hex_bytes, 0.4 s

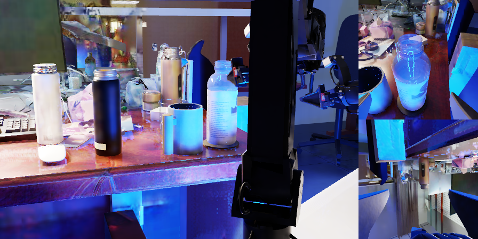R 355 197 1089, -70 24 67, -70 -3 -72, 88. L 151 118 922, -49 30 82, 86 -1 51, 87. Camera 296, 0 23 97, 100 0 0

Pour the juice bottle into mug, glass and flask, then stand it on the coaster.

8008008008008008000007FE807809800800800009
